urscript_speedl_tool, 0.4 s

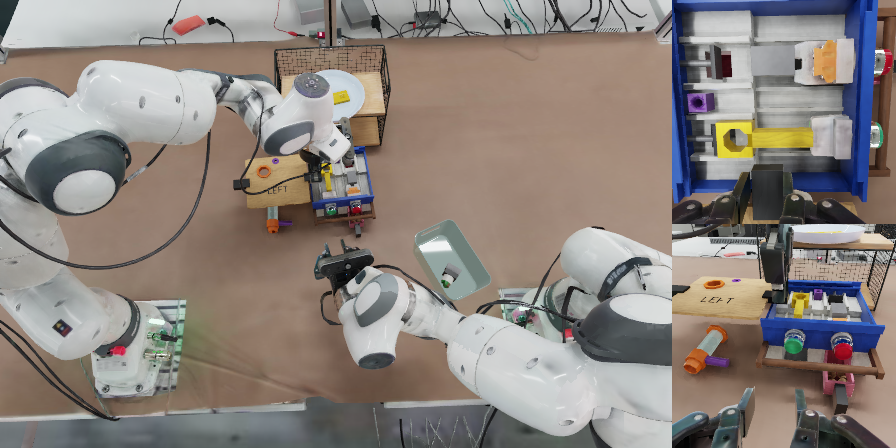R -8 957 358, -19 50 85, 97 0 22, 35. L -66 946 564, -3 100 3, 13 3 -99, 26. Camera 1055, -1 91 40, 100 1 0

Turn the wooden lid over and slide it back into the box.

speedl(in_tool([0.000, 0.000, 0.000, 0.00, 0.00, 0.00]), a=5) # right
rq_move(148) # right
speedl(in_tool([0.028, 0.000, 0.001, 0.00, 0.00, 0.00]), a=5) # left
rq_move(255) # left
